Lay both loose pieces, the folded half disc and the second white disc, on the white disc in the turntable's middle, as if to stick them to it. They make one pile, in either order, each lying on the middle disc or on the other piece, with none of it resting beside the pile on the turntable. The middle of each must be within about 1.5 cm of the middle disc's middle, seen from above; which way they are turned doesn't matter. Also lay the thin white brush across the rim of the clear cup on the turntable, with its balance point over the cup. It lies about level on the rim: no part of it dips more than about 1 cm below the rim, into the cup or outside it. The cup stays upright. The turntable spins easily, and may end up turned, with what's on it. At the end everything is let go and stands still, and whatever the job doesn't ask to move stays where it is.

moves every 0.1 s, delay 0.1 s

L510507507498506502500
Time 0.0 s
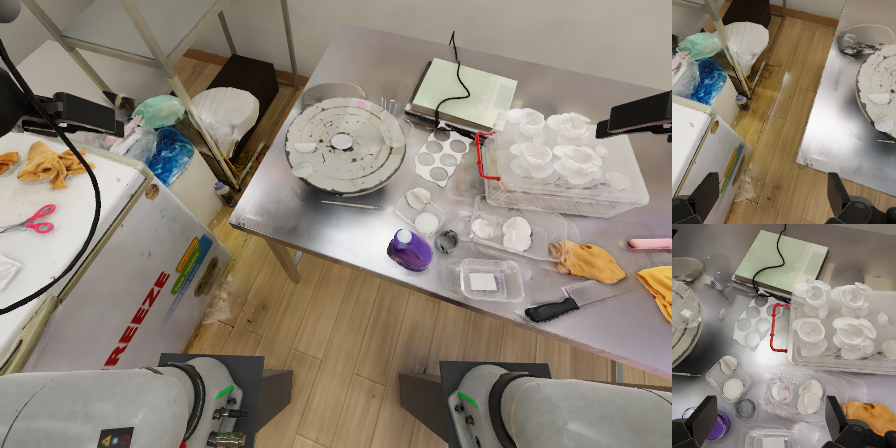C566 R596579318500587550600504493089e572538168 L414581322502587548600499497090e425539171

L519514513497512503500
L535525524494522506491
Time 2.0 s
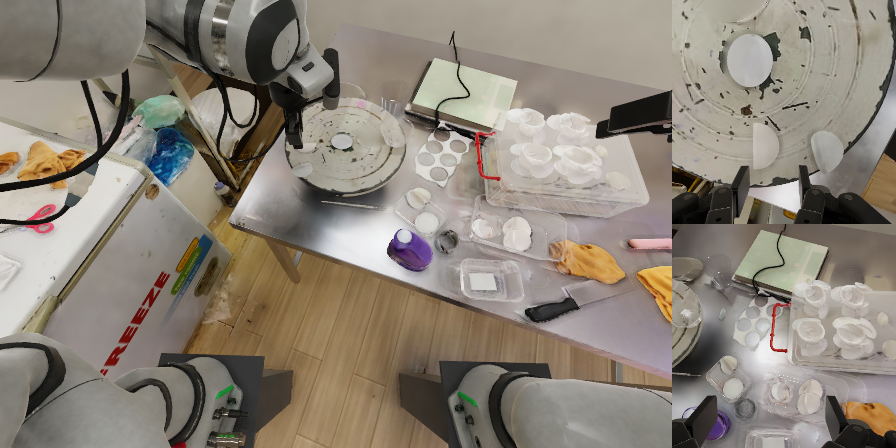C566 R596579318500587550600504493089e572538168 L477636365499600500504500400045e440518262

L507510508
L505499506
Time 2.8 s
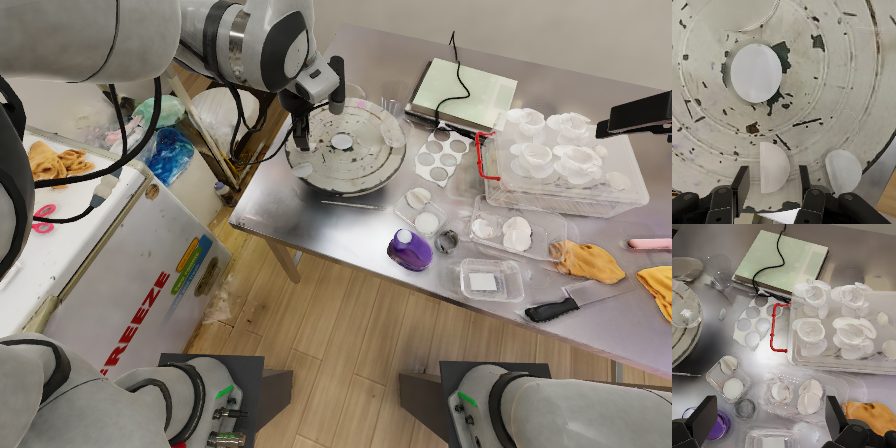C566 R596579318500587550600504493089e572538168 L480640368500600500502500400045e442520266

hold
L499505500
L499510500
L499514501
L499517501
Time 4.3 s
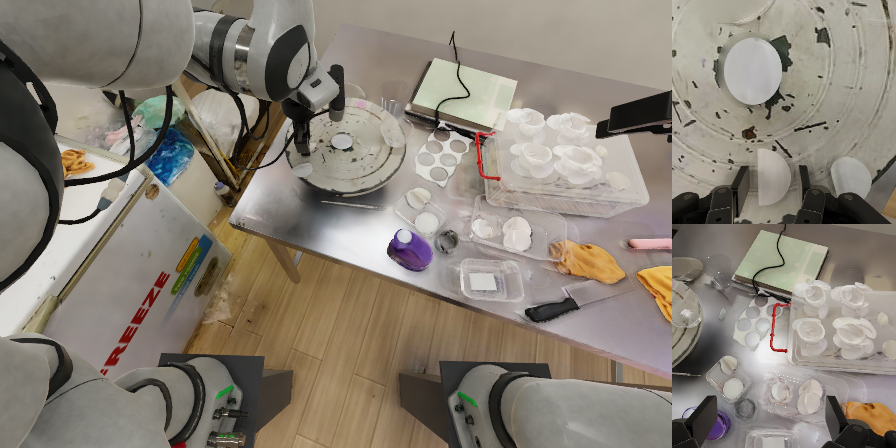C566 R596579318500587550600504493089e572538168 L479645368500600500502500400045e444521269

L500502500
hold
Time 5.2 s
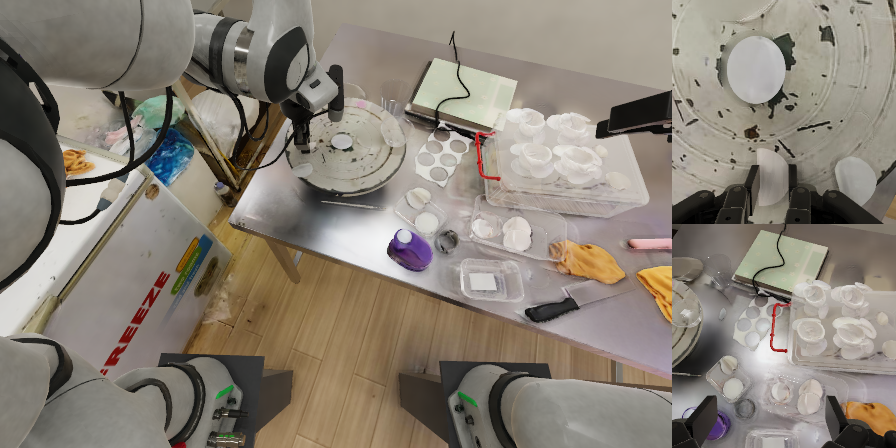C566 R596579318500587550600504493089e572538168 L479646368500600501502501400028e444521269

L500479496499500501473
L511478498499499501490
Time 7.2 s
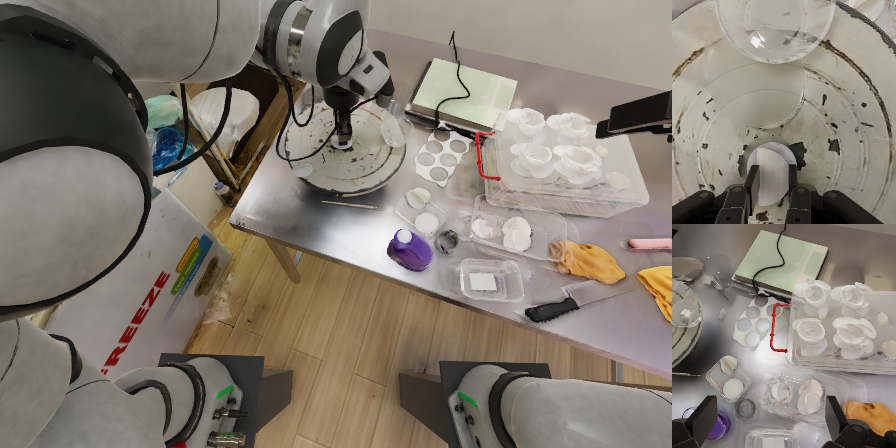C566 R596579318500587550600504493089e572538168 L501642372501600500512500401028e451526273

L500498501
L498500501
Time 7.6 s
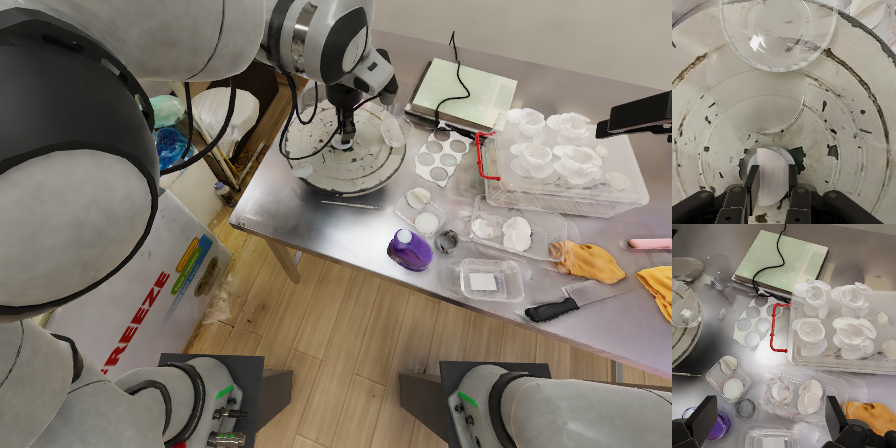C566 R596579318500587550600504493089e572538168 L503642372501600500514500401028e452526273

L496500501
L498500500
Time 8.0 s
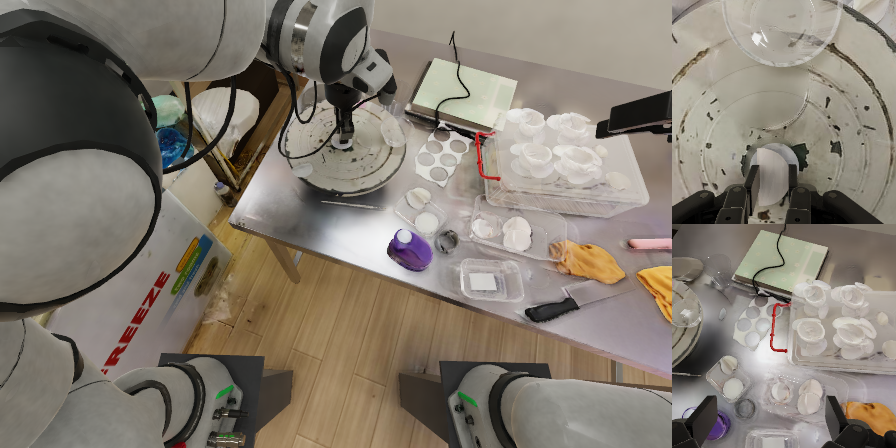C566 R596579318500587550600504493089e572538168 L502642372499600500514500401028e452527274

hold
hold
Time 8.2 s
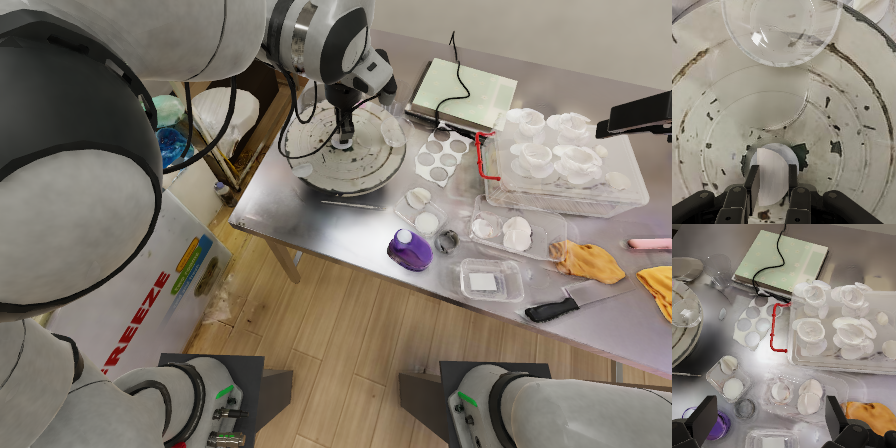C566 R596579318500587550600504493089e572538168 L502642372499600500514500401028e452527274

hold
L500502500
L500505500
L500506500
L500507500
L500506500500500499518
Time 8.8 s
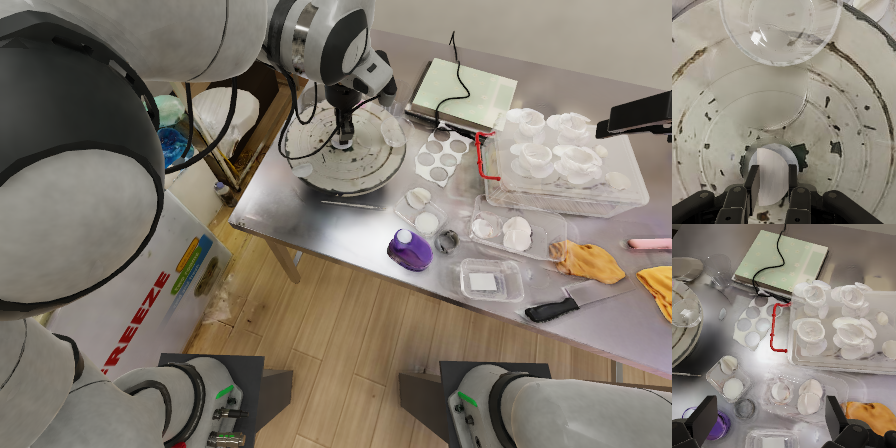C566 R596579318500587550600504493089e572538168 L502642372499600500514500401028e452527274

L500504501500500499518
L501502501501500499518
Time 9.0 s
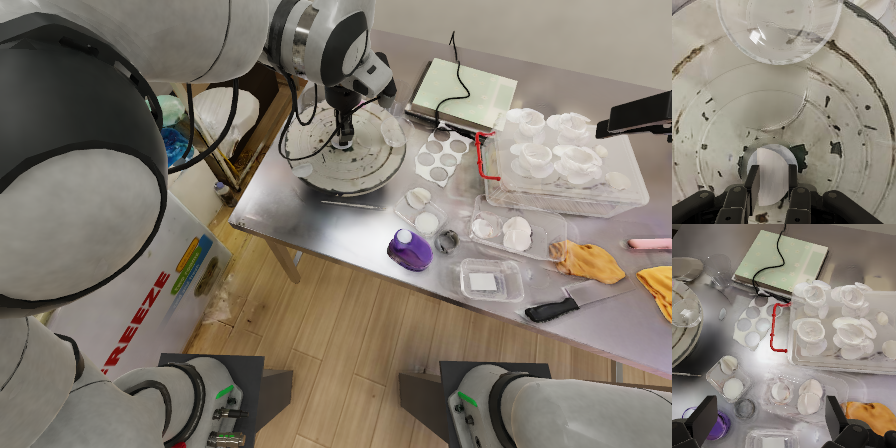C566 R596579318500587550600504493089e572538168 L502643372499600499514500401031e452527274

L501501501501500499510
hold
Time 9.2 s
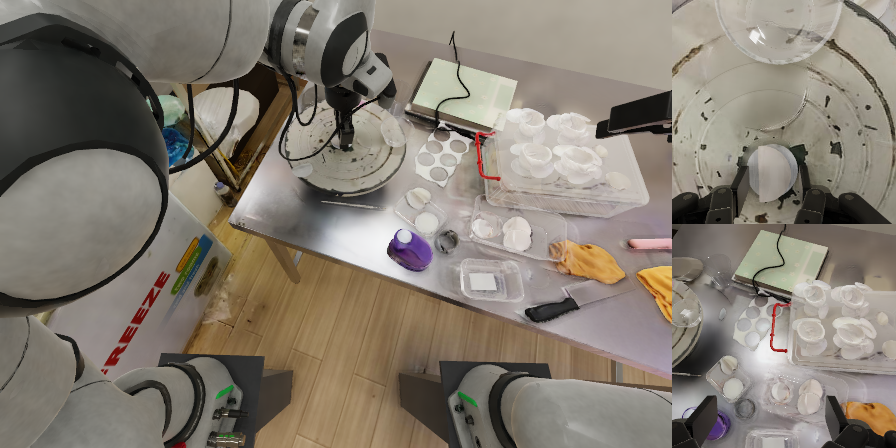C566 R596579318500587550600504493089e572538168 L502643372499600499514499401045e452527274

hold
hold
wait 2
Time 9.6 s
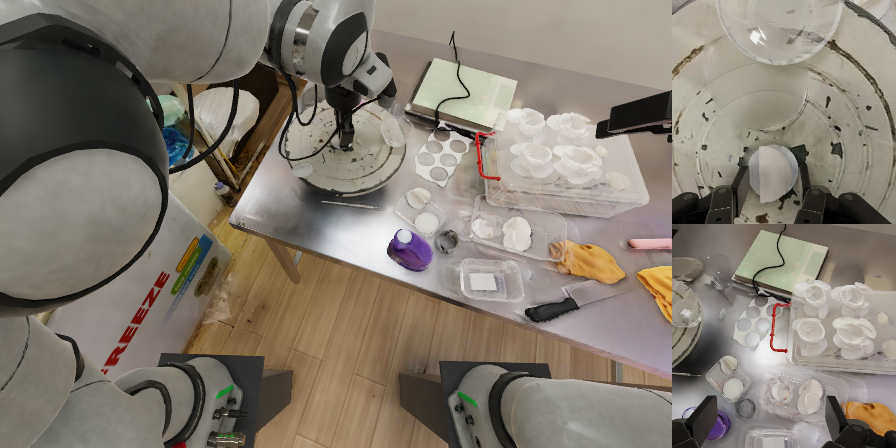C566 R596579318500587550600504493089e572538168 L502643372499600499514500401045e452527274

hold
hold
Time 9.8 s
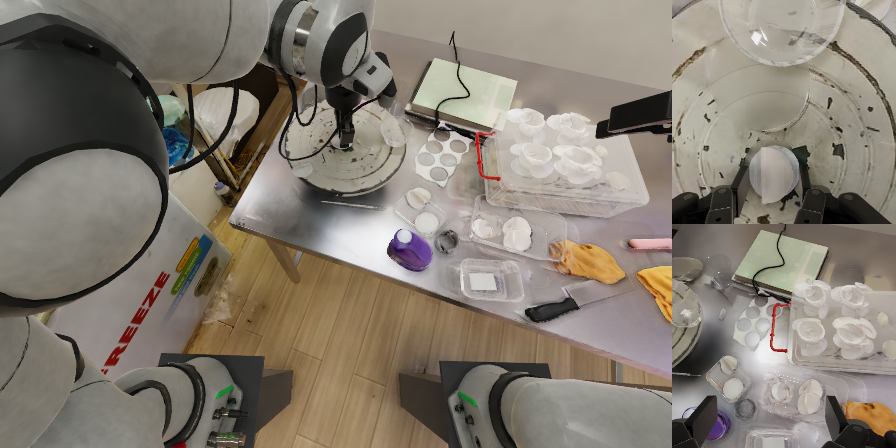C566 R596579318500587550600504493089e572538168 L502643372499600500514500401045e452527274

L500493499
L500484499
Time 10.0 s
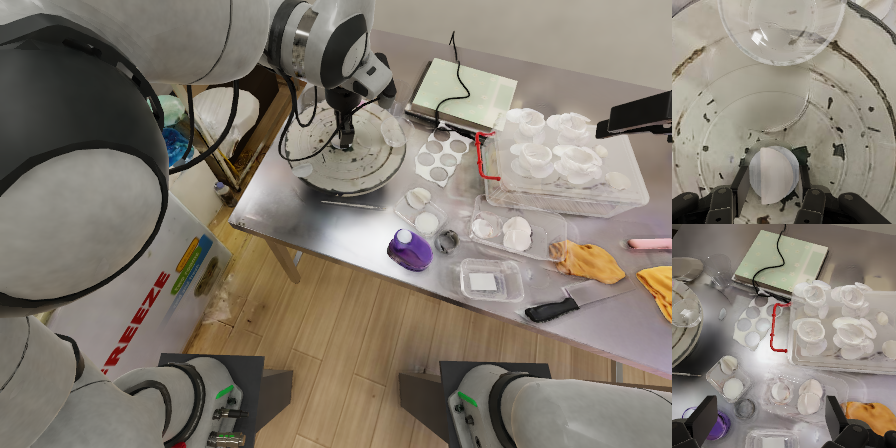C566 R596579318500587550600504493089e572538168 L502644372499600500514500401045e452527274

L488481488500496499500
L476480476499493499500
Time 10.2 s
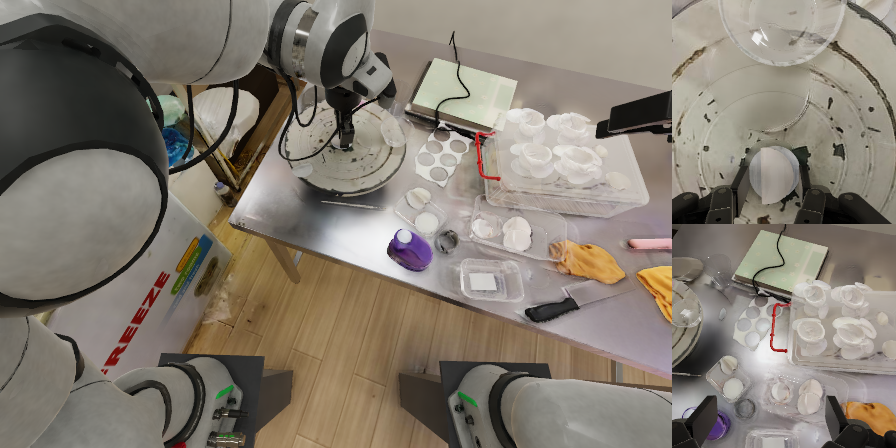C566 R596579318500587550600504493089e572538168 L502644372499600500514500401045e452527274

L461483461499488500500
L449487449499486500500
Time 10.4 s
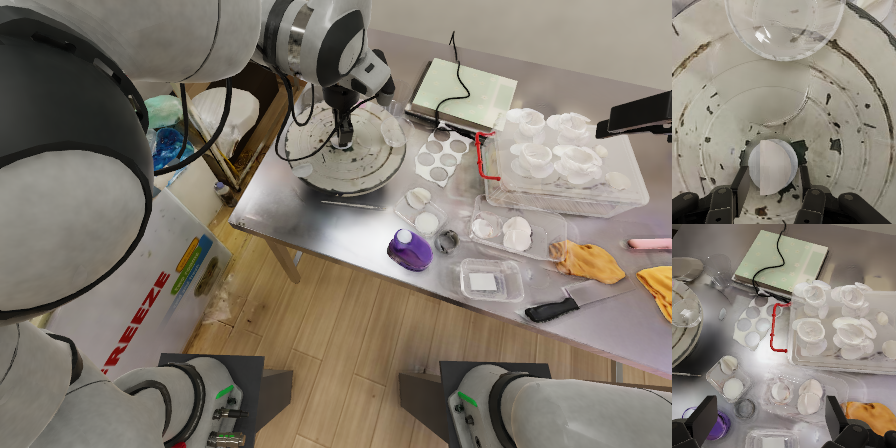C566 R596579318500587550600504493089e572538168 L501642372500600501516501401045e451526273

L448491447501486500500
L450495447502487500500
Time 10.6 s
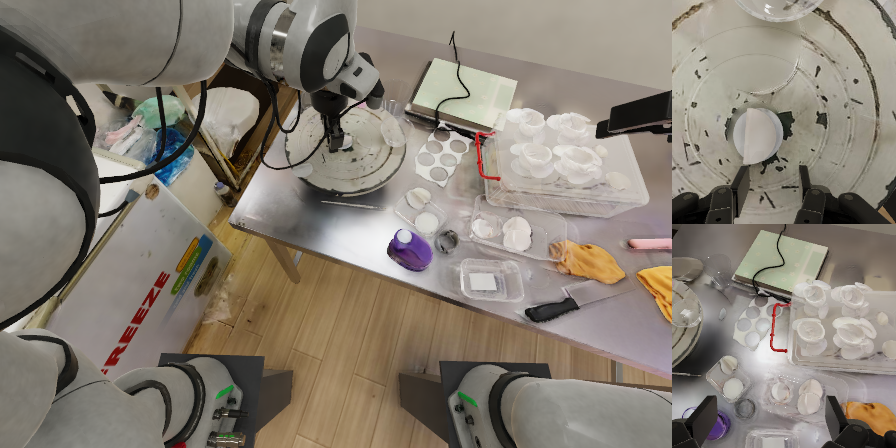C566 R596579318500587550600504493089e572538168 L493641365499600500526500403045e447521267

L459497455502489500500
L467498462502491499500
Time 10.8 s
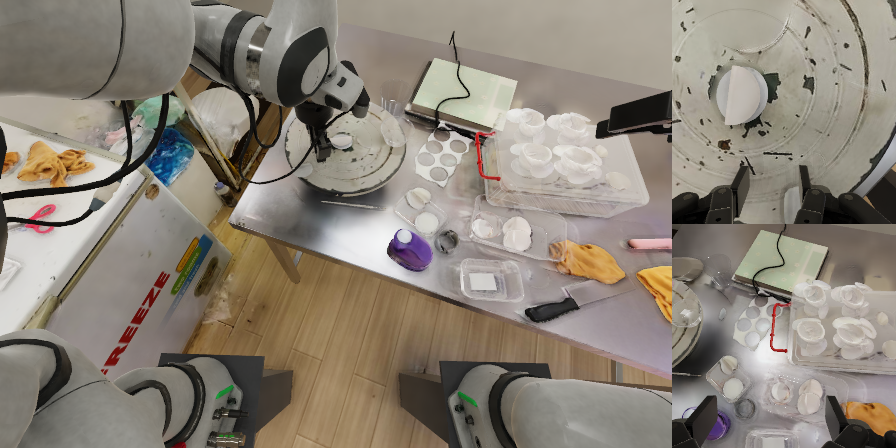C566 R596579318500587550600504493089e572538168 L486641358499600500532501405045e442518262

L479497475501494499500
L488495486501497500500
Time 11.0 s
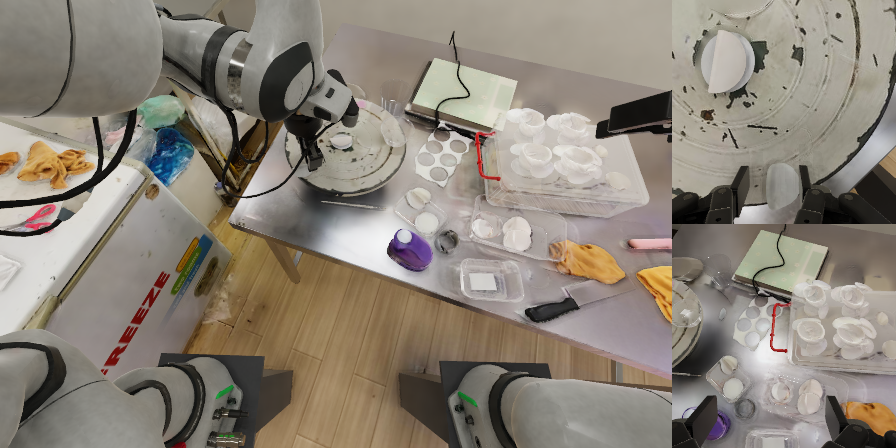C566 R596579318500587550600504493089e572538168 L481642353499600501536501407045e439516258

L493494493
L496493497
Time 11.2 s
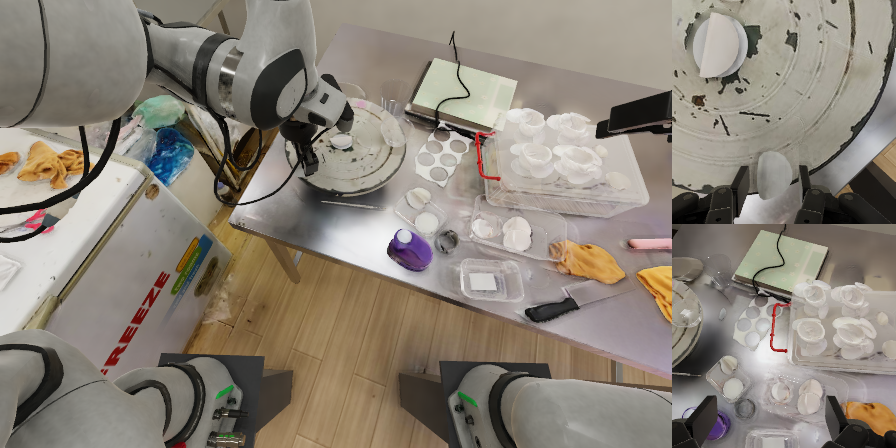C566 R596579318500587550600504493089e572538168 L480642351499600500538501407045e438515256

L497494498
L497494498
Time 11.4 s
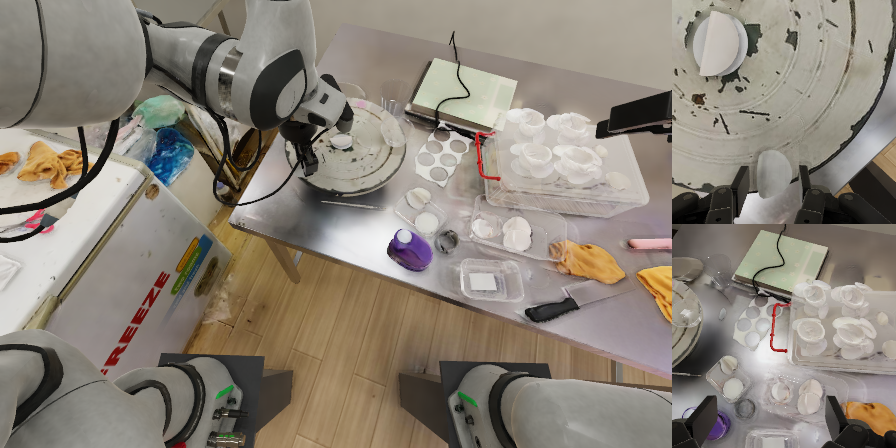C566 R596579318500587550600504493089e572538168 L480642351499600501538501408045e438515256

L497494498
L498495497
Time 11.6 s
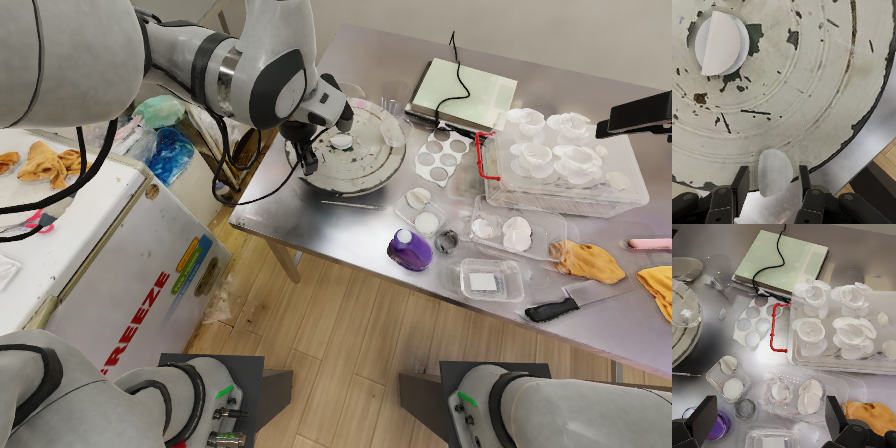C566 R596579318500587550600504493089e572538168 L480641351499600501538501408045e438515255

L498497498
L499499498
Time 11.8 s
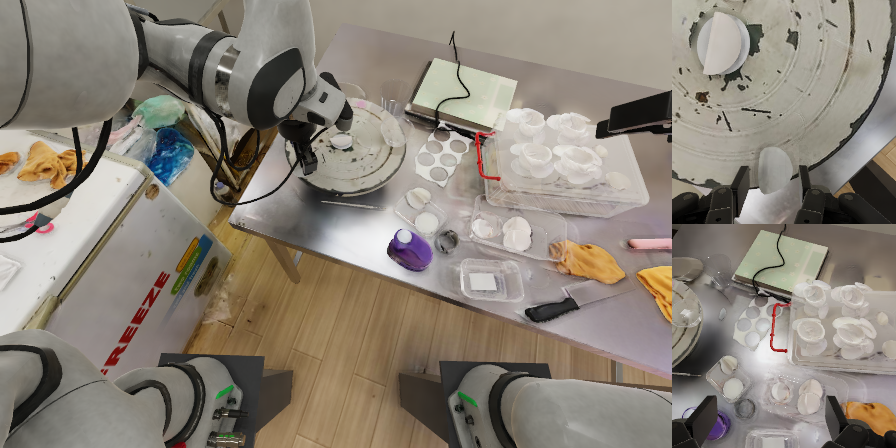C566 R596579318500587550600504493089e572538168 L479641351499600502538502408045e437515255

hold
hold
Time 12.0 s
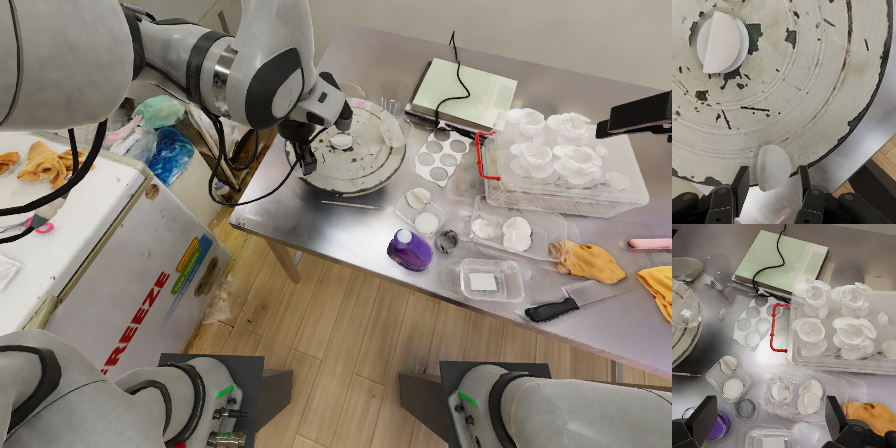C566 R596579318500587550600504493089e572538168 L479640350499600502538502408045e437514254

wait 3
L500506501500503500500
L500511501500505500500
L500514501500505500500
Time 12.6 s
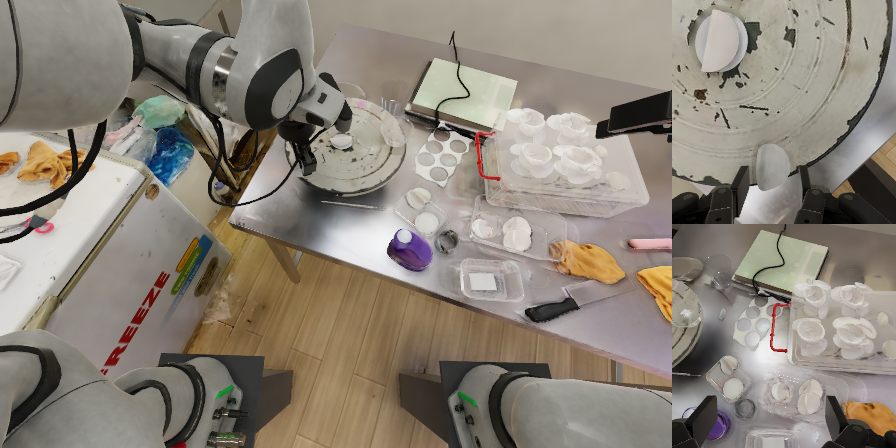C566 R596579318500587550600504493089e572538168 L479640350499600502538502407045e437514254

L501516503500505500500
L502516504500504500500
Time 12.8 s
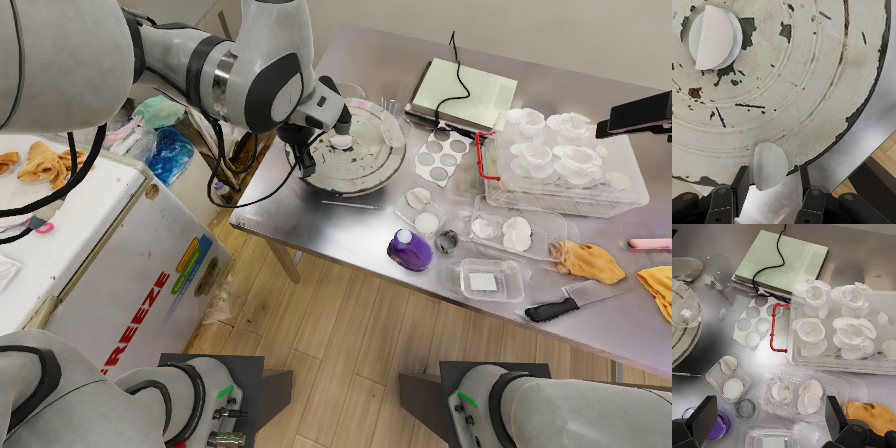C566 R596579318500587550600504493089e572538168 L479641349499600501537502407045e437514254

L502515506500503500500
L503514506
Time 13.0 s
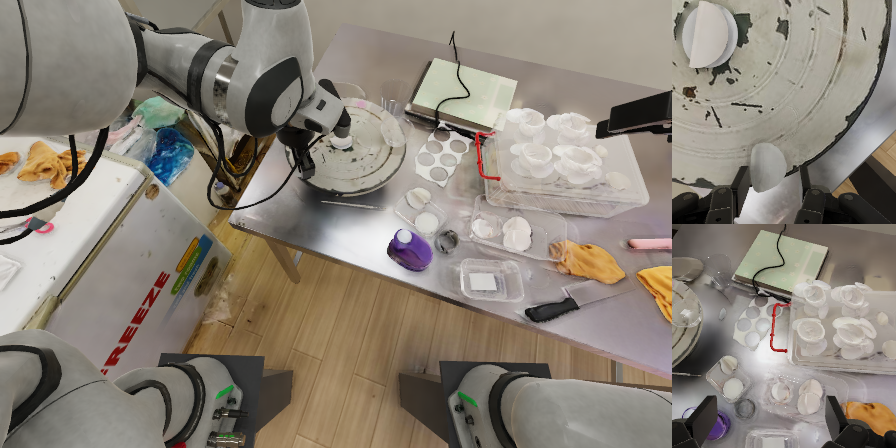C566 R596579318500587550600504493089e572538168 L478643349499600501536502407045e437514255

L503512506
L503510506
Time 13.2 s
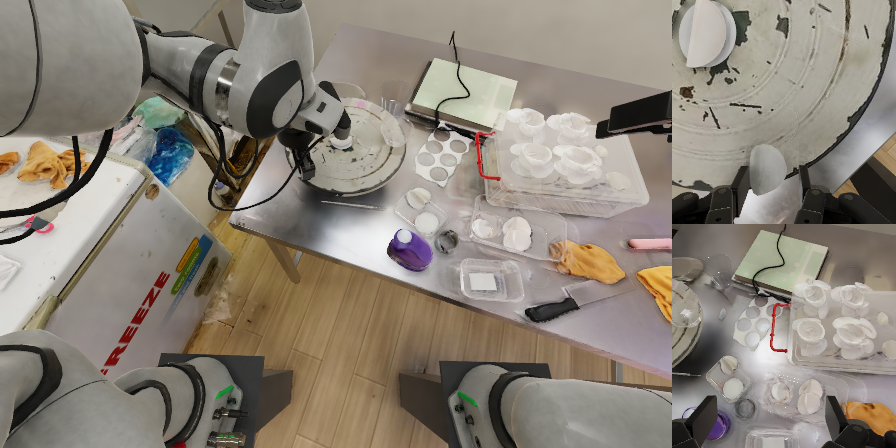C566 R596579318500587550600504493089e572538168 L478644349499600501536502407045e437515255

L503508506
L503507506
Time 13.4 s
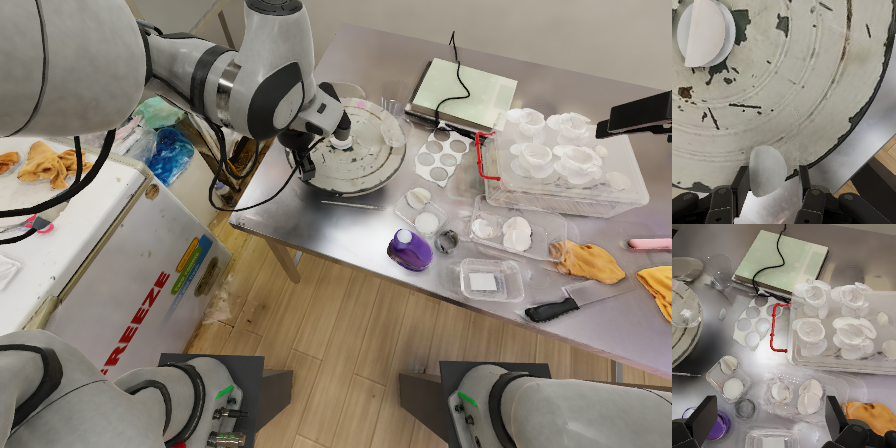C566 R596579318500587550600504493089e572538168 L478644349498600501536502407045e438515255

L503507506
L503507505
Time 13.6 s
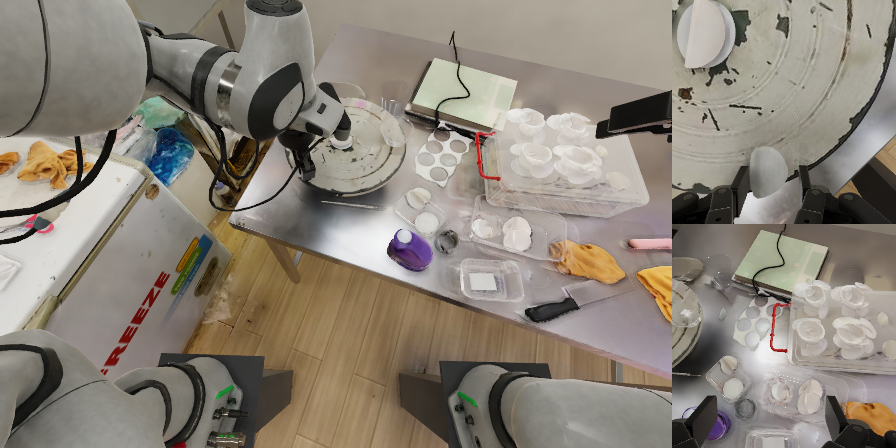C566 R596579318500587550600504493089e572538168 L479644349498600501536502407045e438515256

L502505504
L502502503
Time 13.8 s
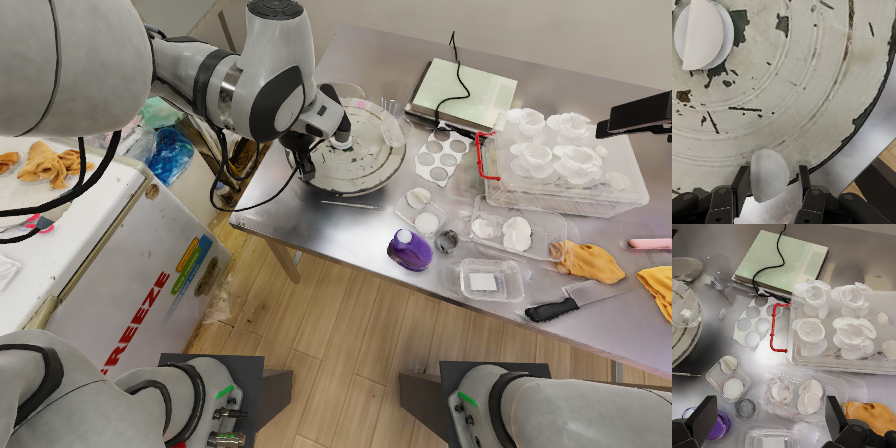C566 R596579318500587550600504493089e572538168 L479646350498600502534502406045e438515256

L502500502
L502500502
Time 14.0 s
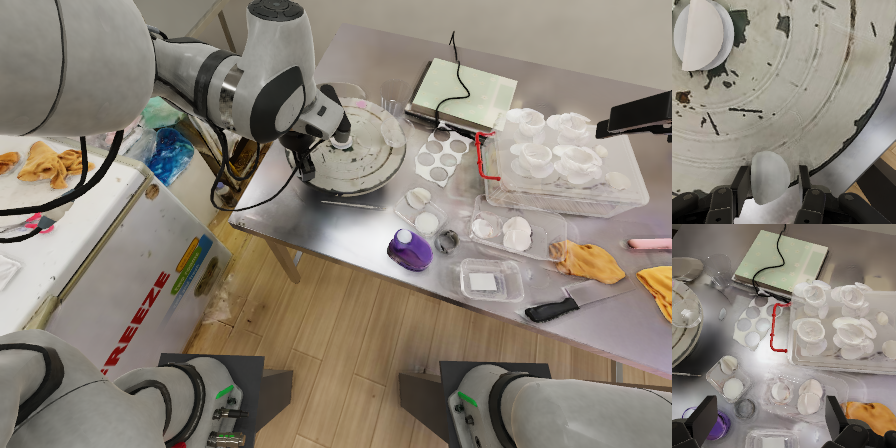C566 R596579318500587550600504493089e572538168 L479646350498600502534502406045e438515257

L502500501
L502500500
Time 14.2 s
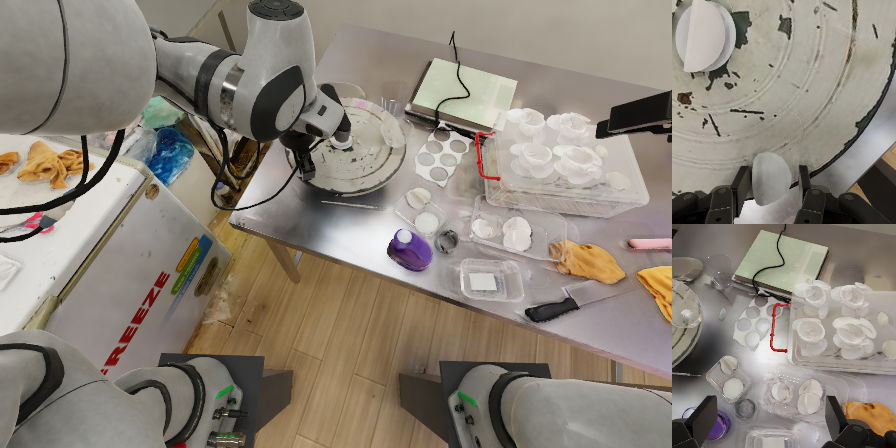C566 R596579318500587550600504493089e572538168 L479646351498600502534502406045e438515257

hold
L501500498
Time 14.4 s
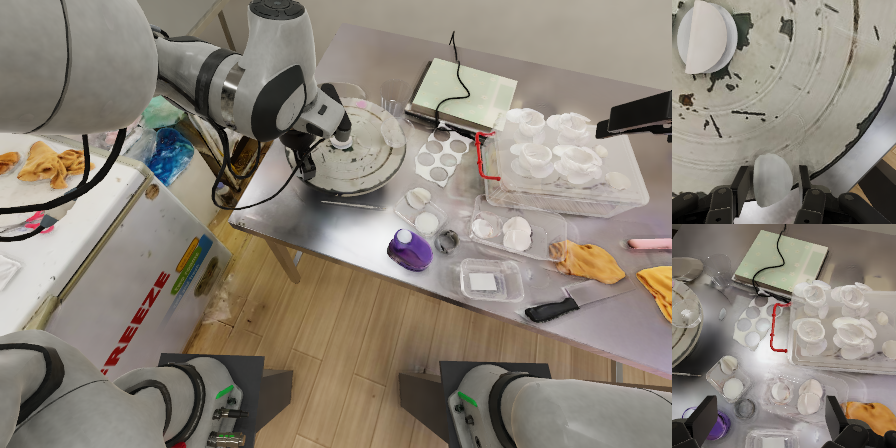C566 R596579318500587550600504493089e572538168 L479646351498600502534502406045e439516257

hold
hold
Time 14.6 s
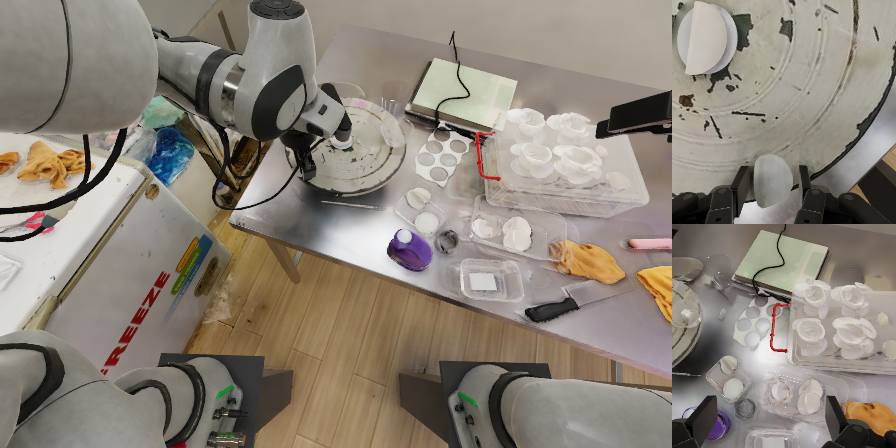C566 R596579318500587550600504493089e572538168 L479646351499600502534502406045e439516257

hold
hold
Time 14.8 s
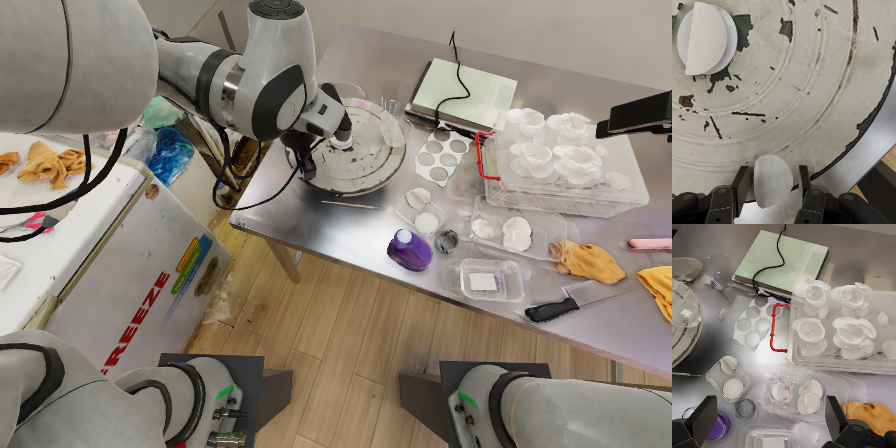C566 R596579318500587550600504493089e572538168 L479646351499600502534502406045e439516257

L500500499500500500460
L500500499500500500460
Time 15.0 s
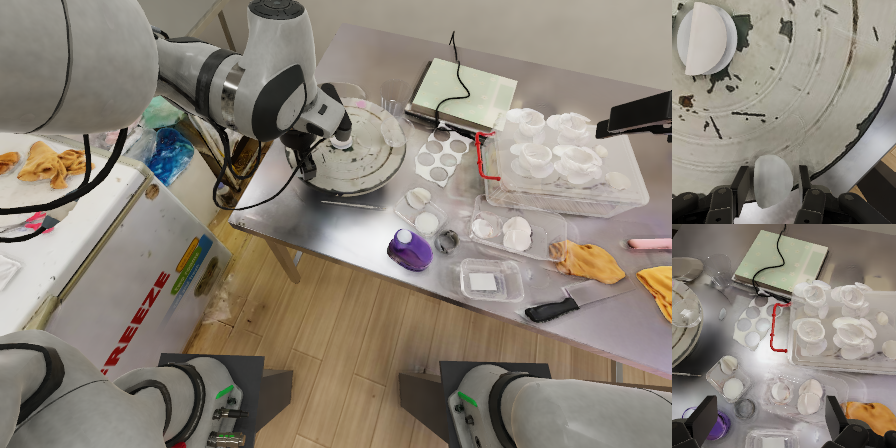C566 R596579318500587550600504493089e572538168 L479646351499600502534502406045e439516257

L500499498500500500460
L498498496500500500469
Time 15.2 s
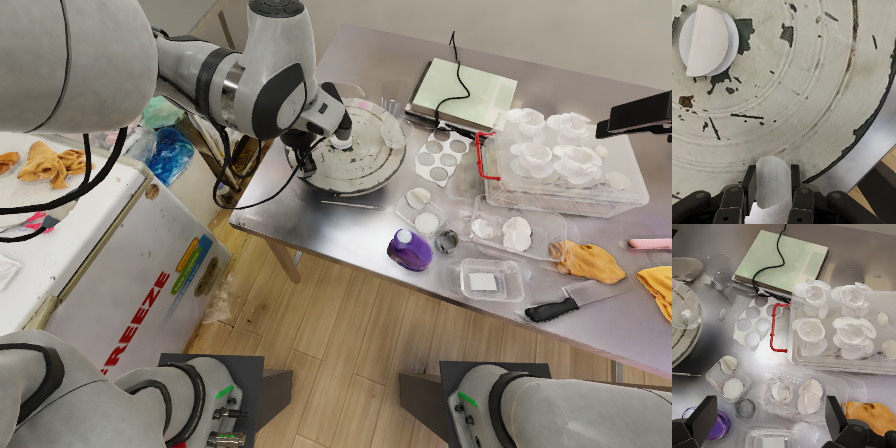C566 R596579318500587550600504493089e572538168 L479646351499600502534502406032e439516257

L498498496500500500469
L498498496500500500469
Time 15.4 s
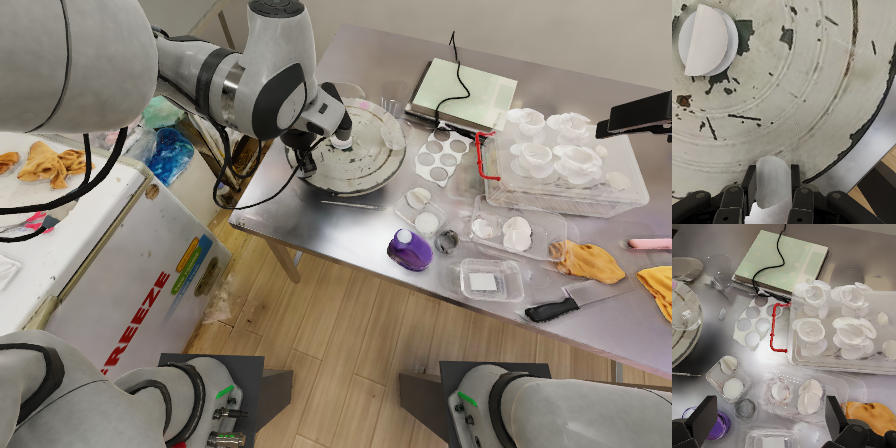C566 R596579318500587550600504493089e572538168 L479646351499600502534502406032e439516257

L498498496
L498498496
L498498496
L498498496
L498493496
L498489496
L498483496
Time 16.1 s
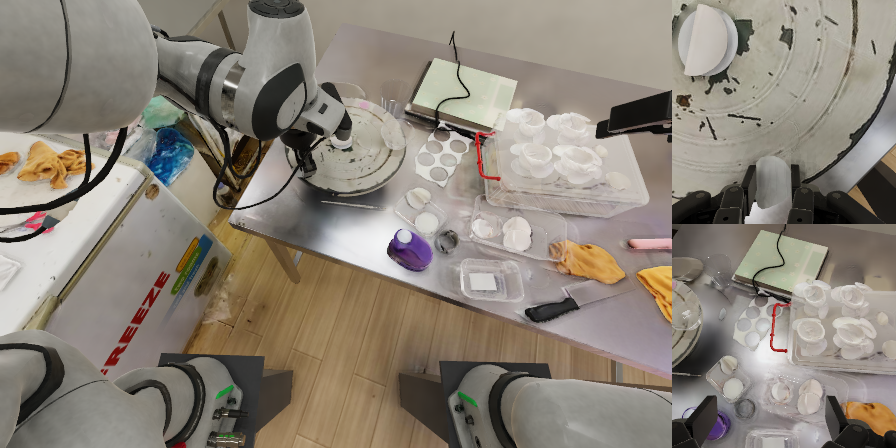C566 R596579318500587550600504493089e572538168 L479646351499600502534502406032e439515257

L499478497
L510478508
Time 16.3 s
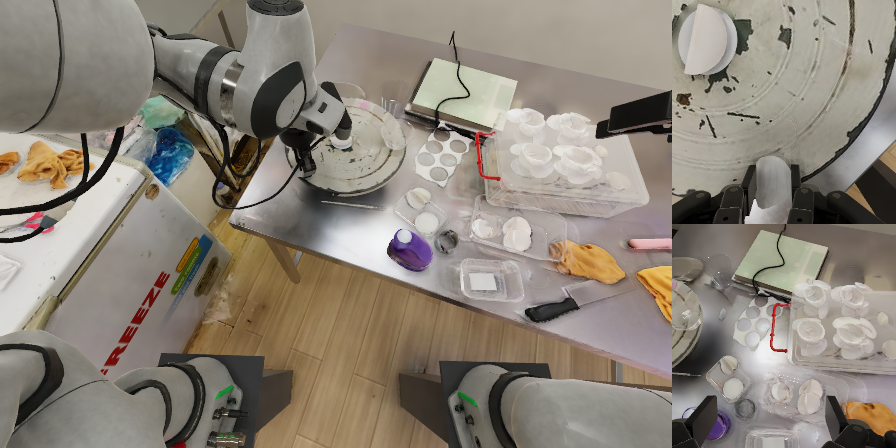C566 R596579318500587550600504493089e572538168 L479645351499600501534502406032e438515257

L521480520
L535483534
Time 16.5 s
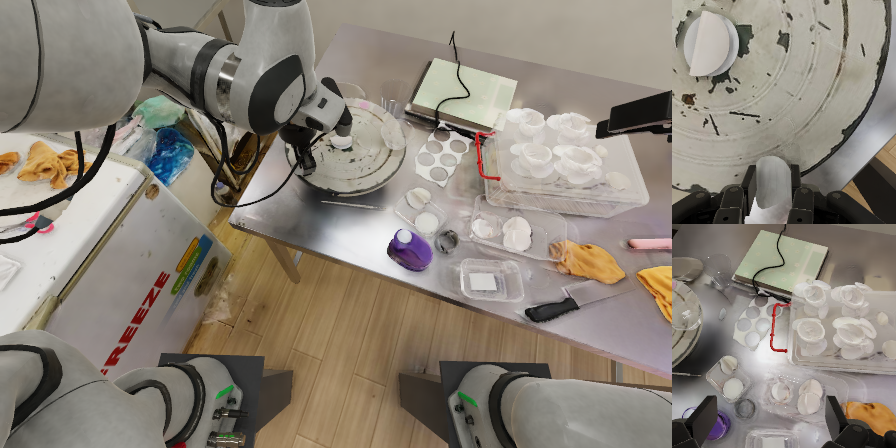C566 R596579318500587550600504493089e572538168 L480642351500600502534502406032e438515255

L545487545
L550493552
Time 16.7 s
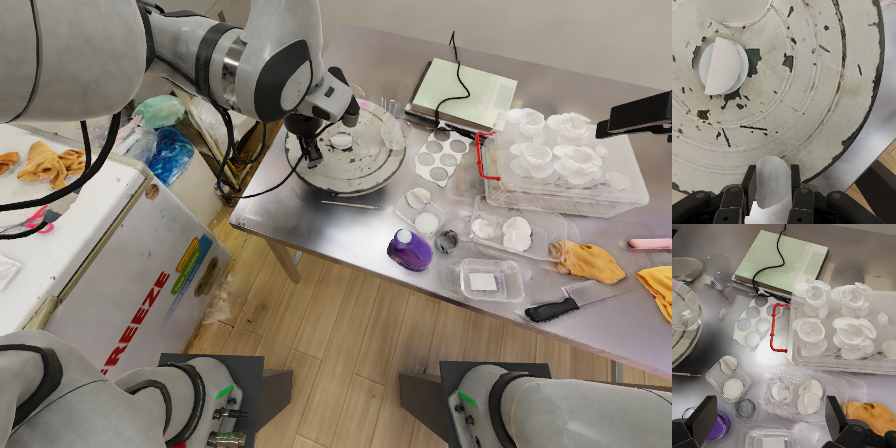C566 R596579318500587550600504493089e572538168 L484638354500600503532502405032e439515257

L552499555
L544507548498498502490
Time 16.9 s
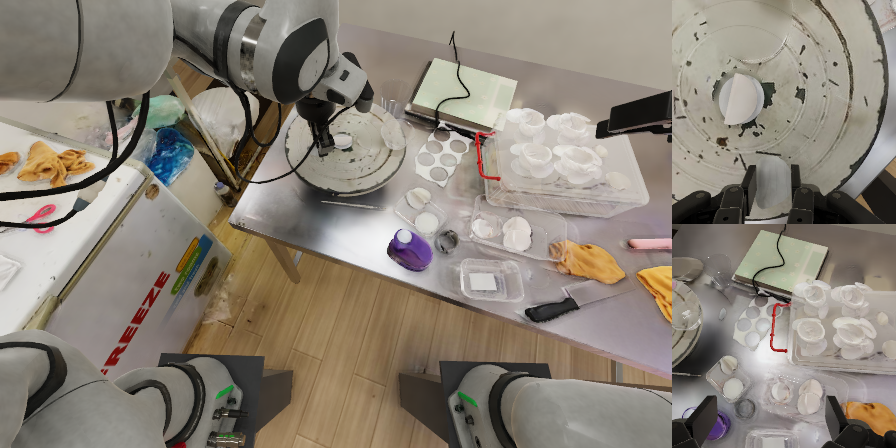C566 R596579318500587550600504493089e572538168 L489636359501600503532502405032e441517259

L537512540498498502490
L524514527499497501490
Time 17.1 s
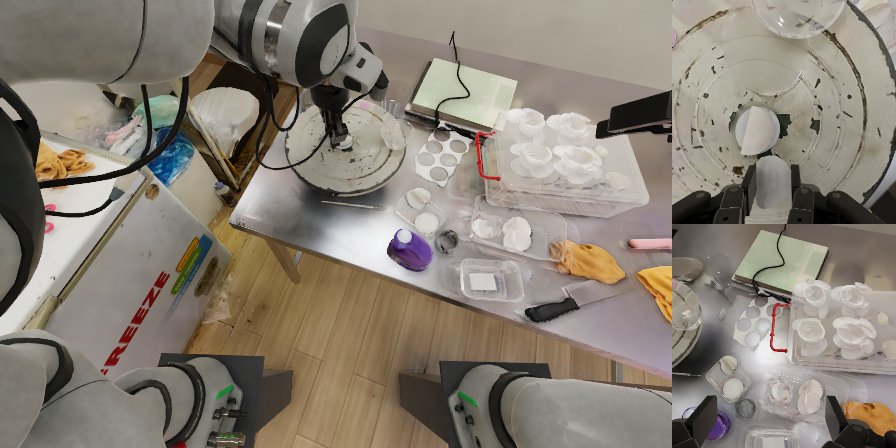C566 R596579318500587550600504493089e572538168 L497636366500600502532502405032e446521266

L515512517500497501490
L508509510
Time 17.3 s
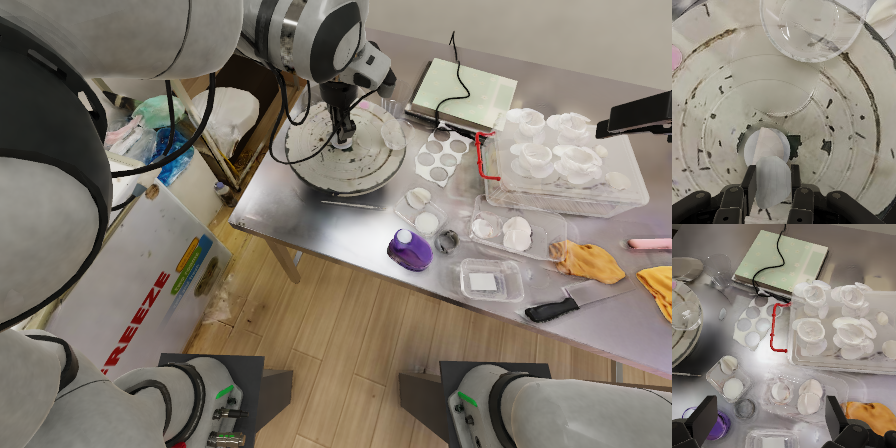C566 R596579318500587550600504493089e572538168 L500638370500600501532501405032e449524270

L506506507
L506503507
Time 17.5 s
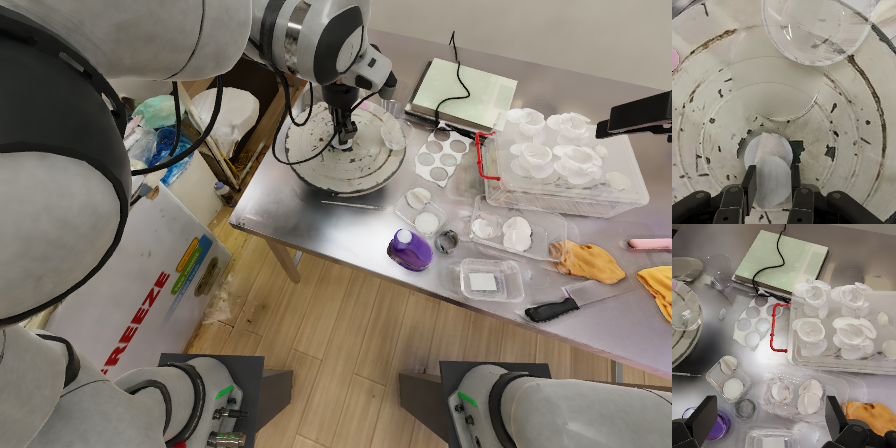C566 R596579318500587550600504493089e572538168 L500640370500600501532501405032e450525271

L506502507
L506502507
L506502507
L506502507
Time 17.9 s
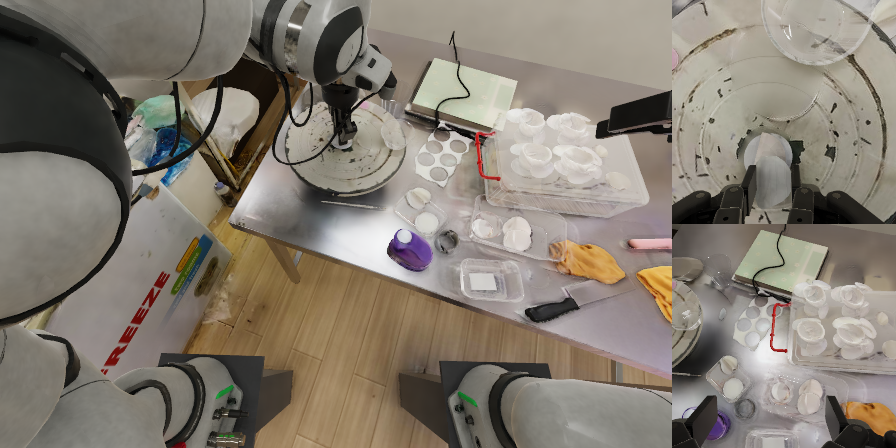C566 R596579318500587550600504493089e572538168 L500640370500600501532501405032e450525272

L505502506
L504502505
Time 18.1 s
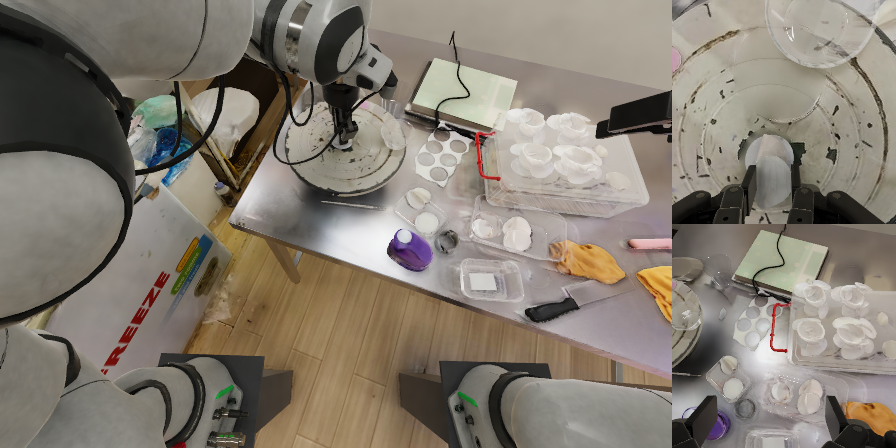C566 R596579318500587550600504493089e572538168 L501640371500600501533501406032e450525272

L502502504
L500501503
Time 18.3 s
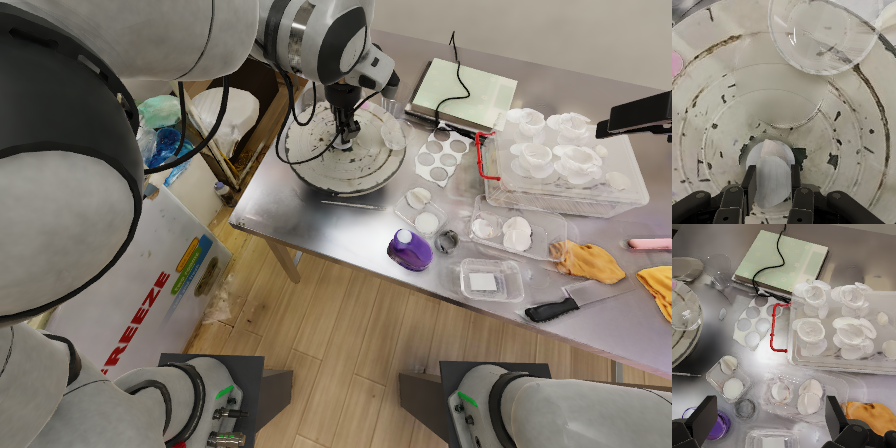C566 R596579318500587550600504493089e572538168 L502640371500600501534501406032e451525272

L499499502
L498499501
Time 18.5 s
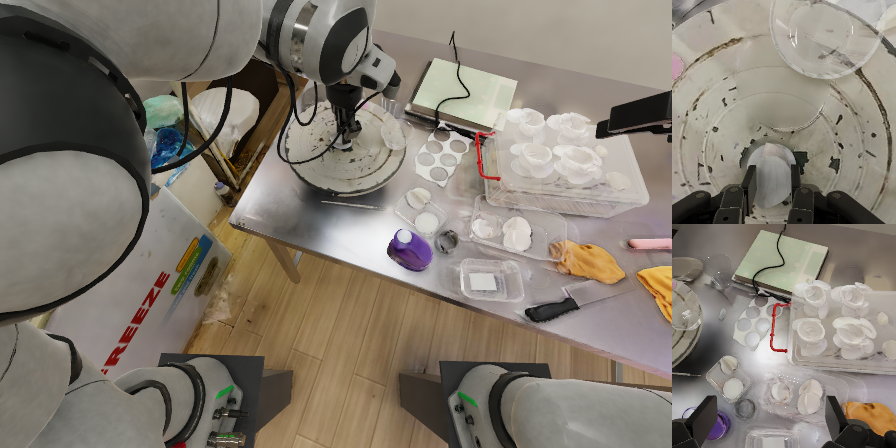C566 R596579318500587550600504493089e572538168 L502641372499600501534502406032e451526273

L498499500
L499499499
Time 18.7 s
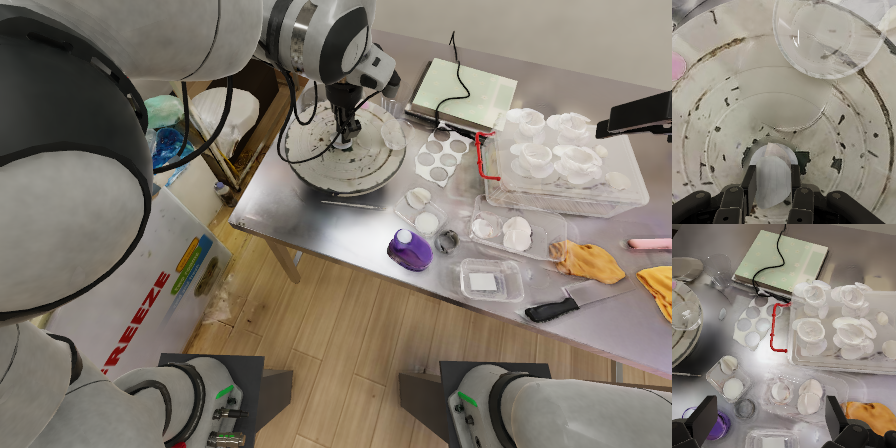C566 R596579318500587550600504493089e572538168 L502641372499600502534502406032e451526273

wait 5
R492510502502493501495 L499502499
R483519504503487503495 L499505499
